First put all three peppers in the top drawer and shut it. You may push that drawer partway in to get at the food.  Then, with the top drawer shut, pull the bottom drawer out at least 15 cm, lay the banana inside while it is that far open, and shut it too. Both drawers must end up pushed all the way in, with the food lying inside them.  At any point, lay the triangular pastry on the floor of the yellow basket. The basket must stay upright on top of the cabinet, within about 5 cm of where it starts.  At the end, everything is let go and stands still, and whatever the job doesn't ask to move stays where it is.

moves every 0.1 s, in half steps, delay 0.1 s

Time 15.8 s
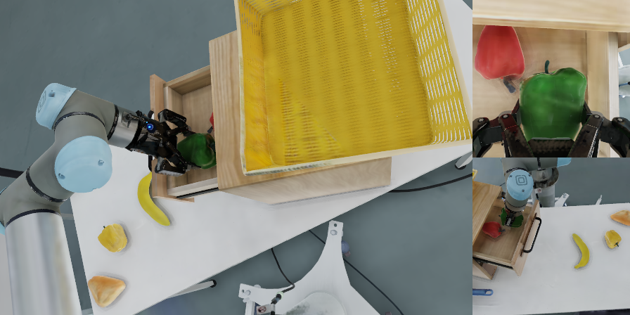C562 R403658293534594494489510599072

R500524500501500498513
R500512500501500498513
R500504500500500500513
R498502499500500500512
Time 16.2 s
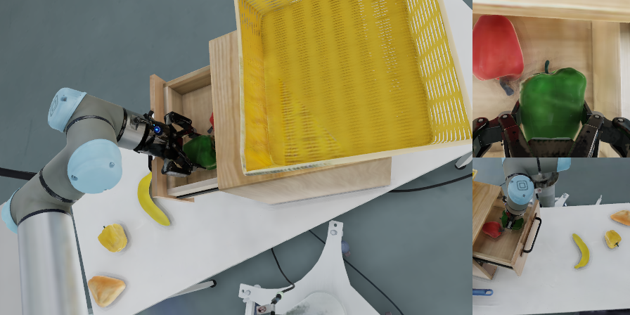C562 R404662294534594494490510599079

hold
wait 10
R493478501
R486456503
R472430504502502501500
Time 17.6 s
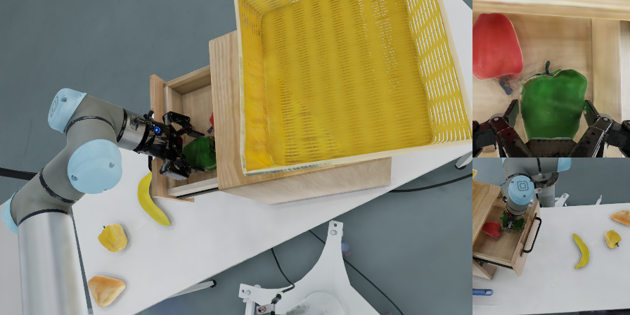C562 R403661293534594494490510599085

R462410504
R431396489507514505500
R402388475510524508500
R367408454513536510500
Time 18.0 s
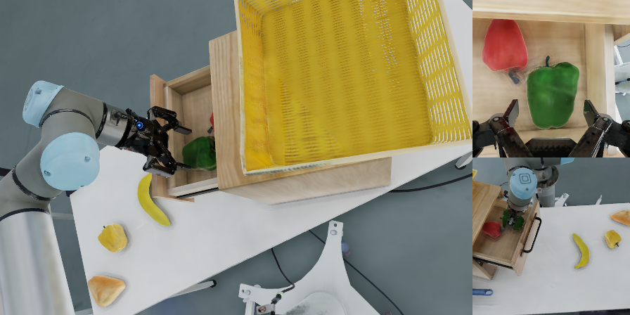C562 R398652293533594494492509599085

R340430437514542512500
R320474422516546513500
R308510415515548515500
R304544409515548515500
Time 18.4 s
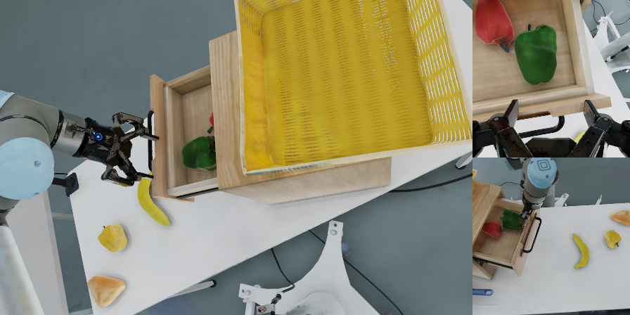C562 R381643287528596495507503600085

R302570408515546515500
R305586407514546514500
R305596407514546514500
R306604410512546513500
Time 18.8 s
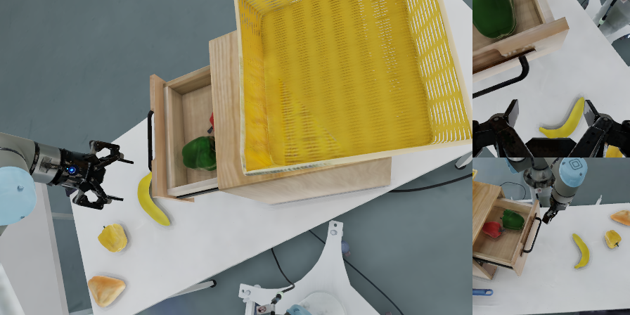C562 R360648278522597496524498597085

R308610410509546515500
R309614411509546515500
R311616412509546515500
R311620414507544514500
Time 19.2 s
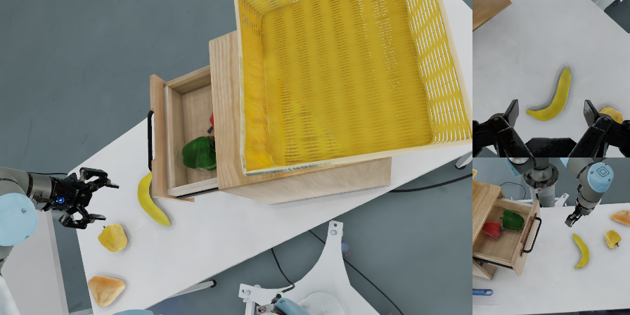C562 R334662266515599498545495589085

R312620415507544514500
R312624415505544513500
R314626415505546515500
R327632421505546515500
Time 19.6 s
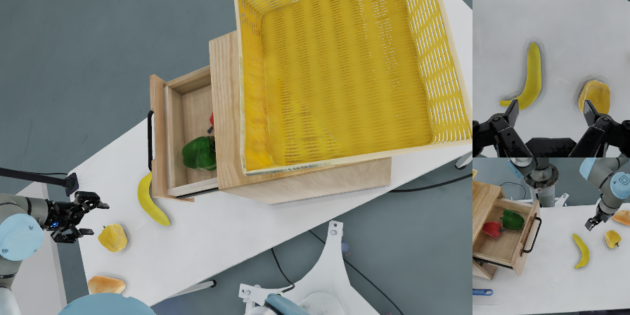C562 R311676256509600499561496579085

R340638426505546515500
R379626442504538512500
R412614457503530510500
R447582472501520507500
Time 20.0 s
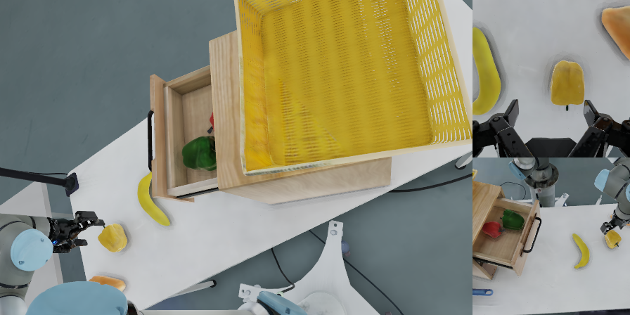C562 R292692248502600500574498567085

R470554483500512504500
R486530492499506502500
R493516495
R498508499
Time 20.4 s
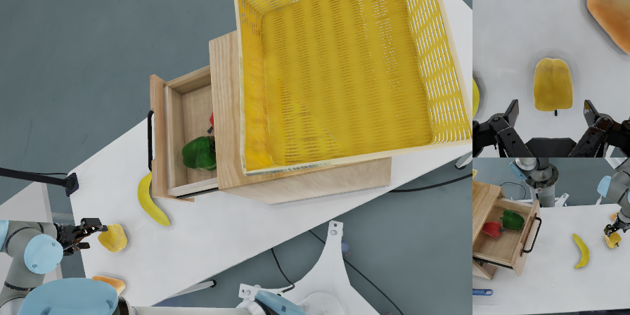C562 R287699245500600500579500562085

R498506499
hold
hold
hold
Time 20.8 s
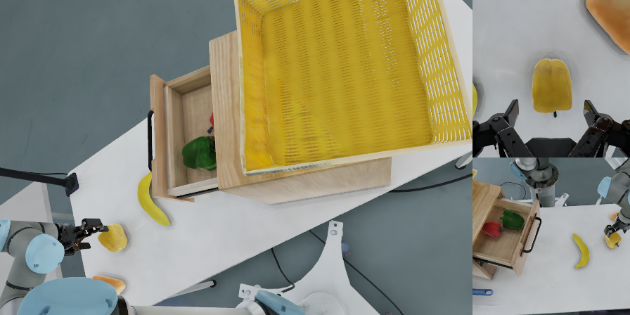C562 R287700245500600500579500561085

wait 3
R500520500
R502544501
R502574501
R503598499
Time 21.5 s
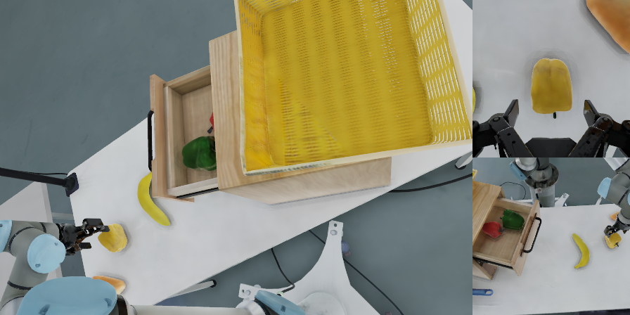C562 R287702245500600500579500561085

R503594499
R503584499
R503560499500500500460
R503538499500500500460
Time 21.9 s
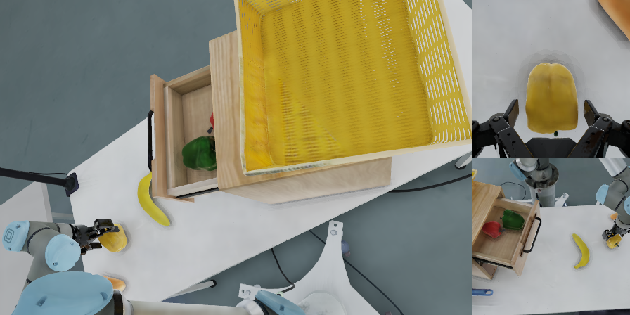C562 R287713245500600500579500561085

R503522499500500500460
R503510499
R503504499501500498460
R503500499501500498460
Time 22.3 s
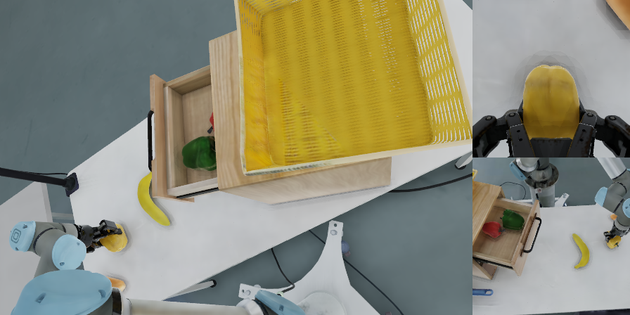C562 R287716245500600500579500562061

R503500499501500498460
R503500499501500498460
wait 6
R506478500
R507454503
R530416517500484500490
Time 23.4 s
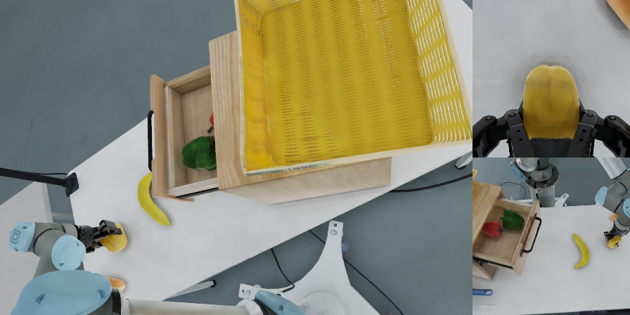C562 R287716245500600500579499562061

R547380532500468500490
R579358556500454500490
R607346572500444500490
R627344586500440500490
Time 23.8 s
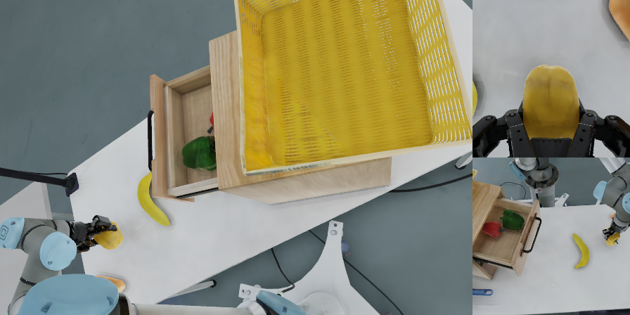C562 R292704248501600500572499570061

R643344595500438500490
R649346600500436500490
R655346602500436500490
R657348603500436500490
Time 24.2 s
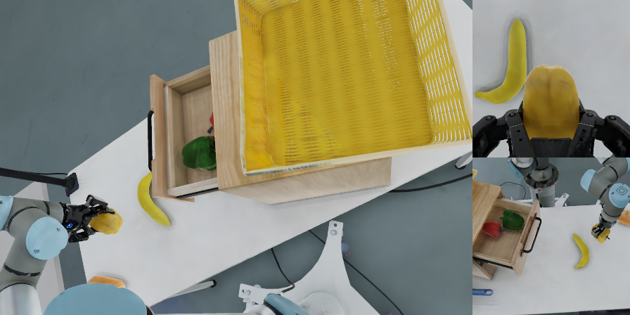C562 R308686259501600500552500586061

R659348604500436500490
R659350604501436498490
R659350604503436499490
R660350604503436499490
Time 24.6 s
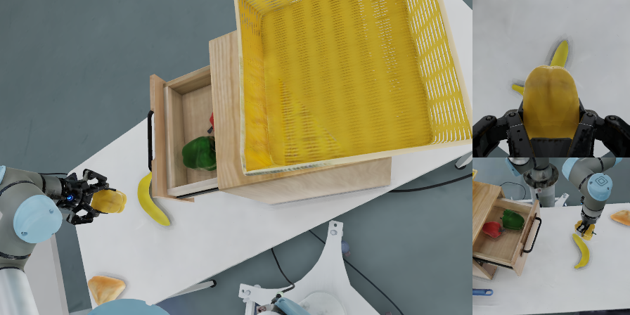C562 R326668271501600500527500596061

R660352604500436500490
R662354605500436500490
R665356604500434500490
R671368605500434500490
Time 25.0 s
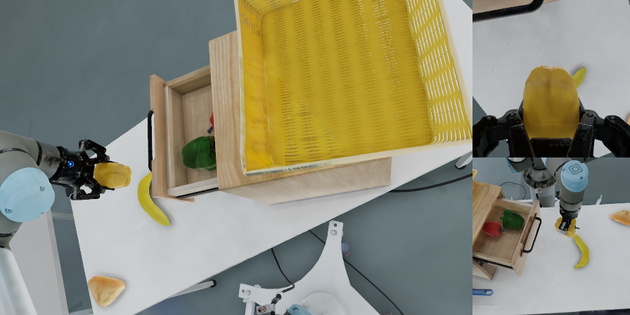C562 R344651284501600501500499600061

R677378607501434498490
R687406609501434498490
R695432610501432498490
R695474610499434497490
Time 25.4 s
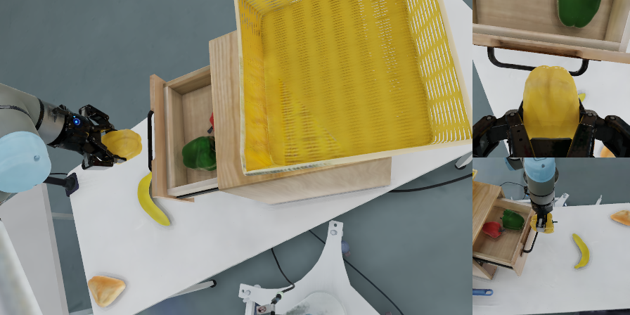C562 R365637297501600501473499596061

R692504611499434497490
R669550604501450498490
R644586598500466500490
R603614581500480500490
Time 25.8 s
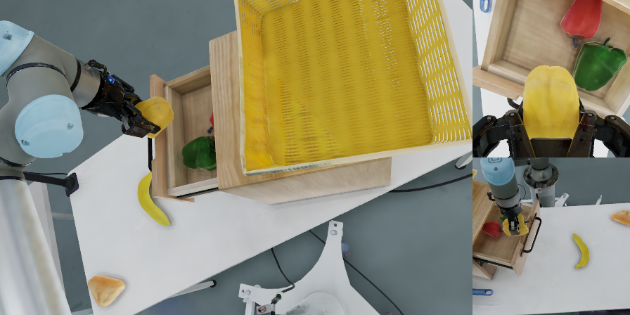C562 R387637310502600501449500586061

R571636564500490500490
R541630543
R522622526
R509596515
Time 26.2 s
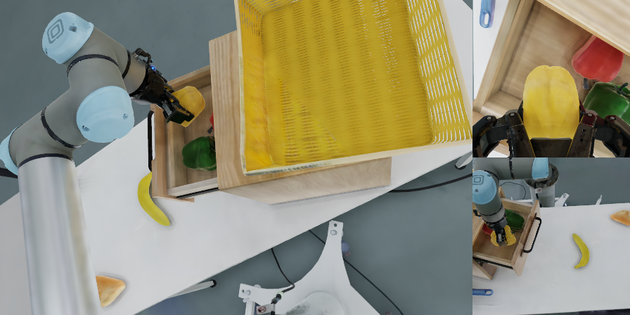C562 R397651319502600501444500583061

R504572506
R503546503500500500515
R502528501500500500515
R502514501500500500515
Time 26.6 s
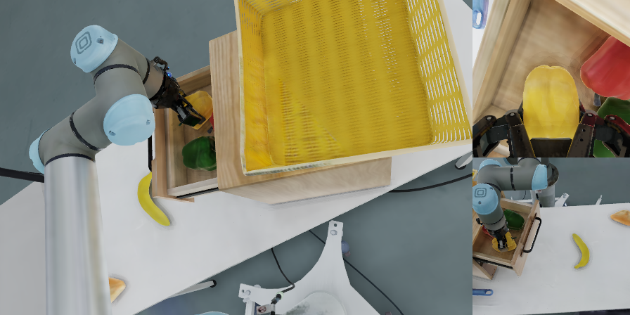C562 R397661320502600502444500583061

R503506499500500500515
R503502499500500500513
hold
hold
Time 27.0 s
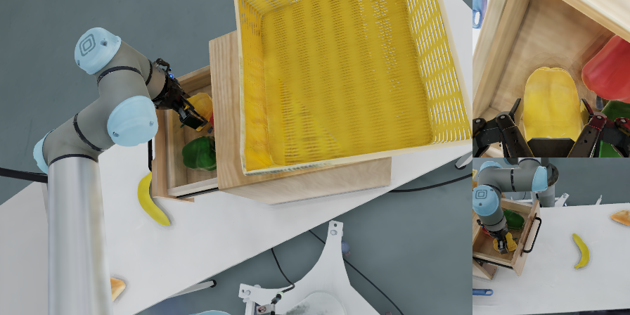C562 R397662320502600502443500582076

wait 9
R498480499
R498458499
R496432500501502498500
R494410500
R469394492502512490460
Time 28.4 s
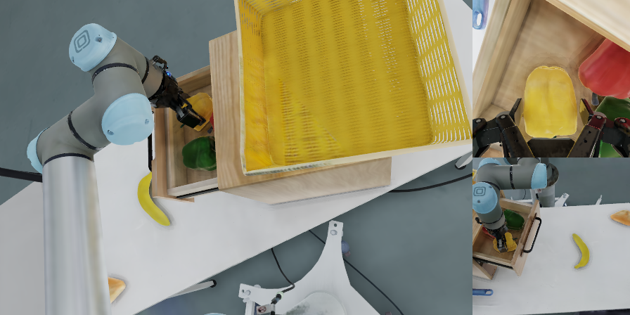C562 R398658320502600501444500583075

R447384483503518482460
R407396468504526474460
R375412457507532468490
R346454443509538463460
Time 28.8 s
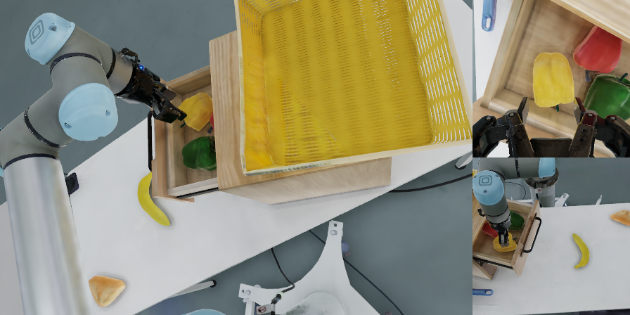C562 R392645318508600502449502586054

R326494433510542459460
R330538428515544459465
R340572426517544457465
R385592433519542458475
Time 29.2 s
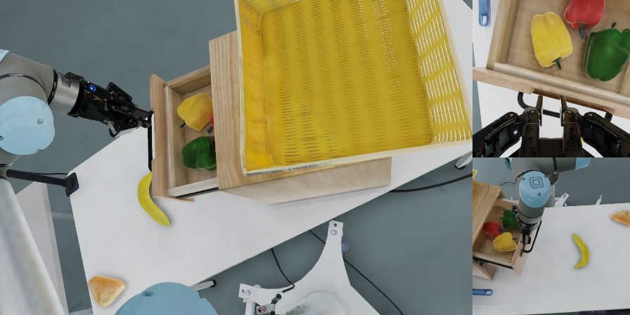C562 R373643311524597503465506594017

R425604441519540458490
R477590456517534464500
R516574472515528469500
R547550487511518479500
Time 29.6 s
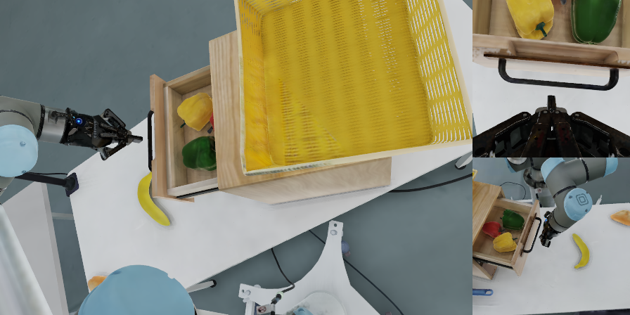C562 R362653304541591505482503598000

R566530497508512486500
R595514506503506493500
R619502514
R644496518
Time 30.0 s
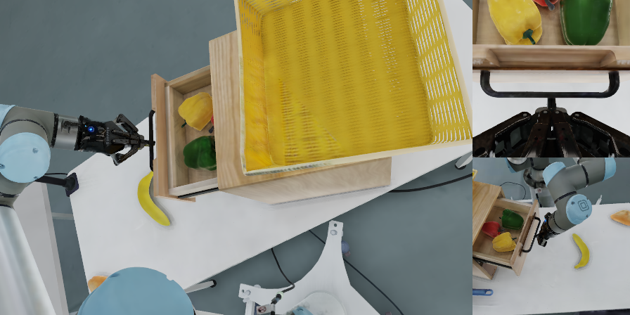C562 R369658303547588505488500599000

R658494521
R666494522
R670492522
R664492522
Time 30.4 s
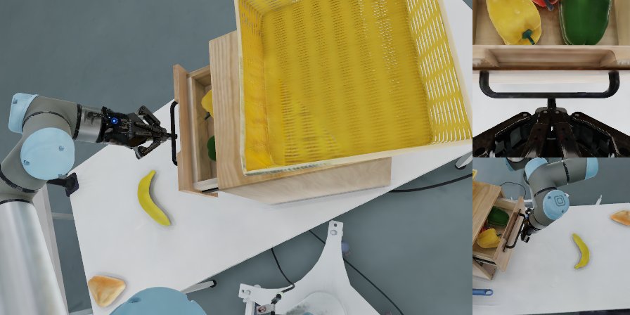C562 R387657305547588505489501599000

R656492521
R628494515
R599496512
R566498508
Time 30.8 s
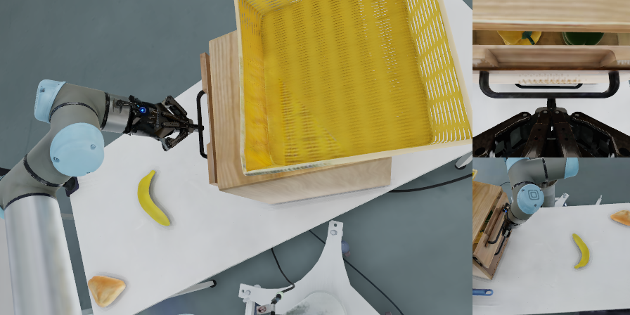C562 R403656307547588505489501599000

R539498505
R523500503
R513500501
R506500500
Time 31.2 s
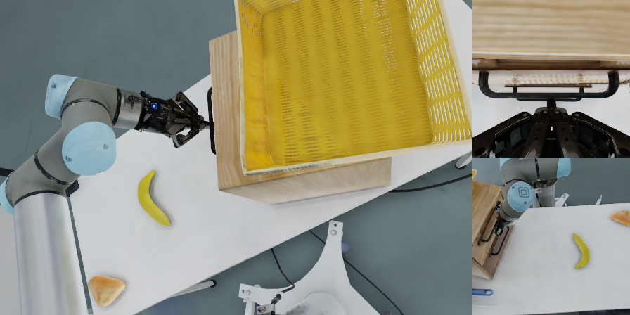C562 R410656308547588505489501599000

R506500500
R506500500
R506500500
R490496498499498497500
R473492498497494497500
R463500496485470489500
R454508496474448485500
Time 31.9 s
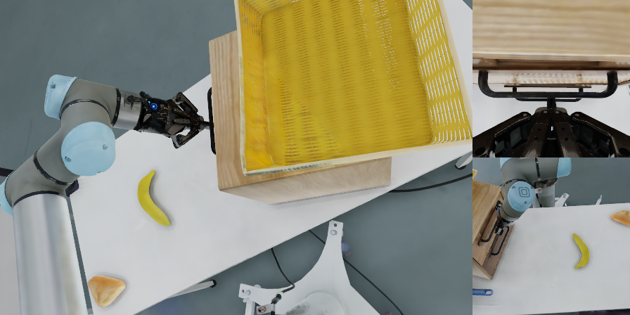C562 R410656308548588505488501599000

R460532499457426478532
R466550499446410474532
R478572502437400470532
R488590502431396468532
